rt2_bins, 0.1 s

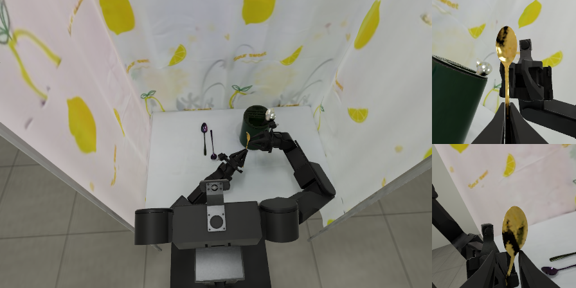R 414 -178 234, -4 99 11, 93 8 -37, 24. L 390 -153 185, 56 -71 44, -82 -41 39, 5. Camera -198 -1 1287, 50 -1 -87, -5 -100 -2

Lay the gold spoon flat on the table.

0 132 124 135 122 114 116 194 131 139 122 138 135 135 255
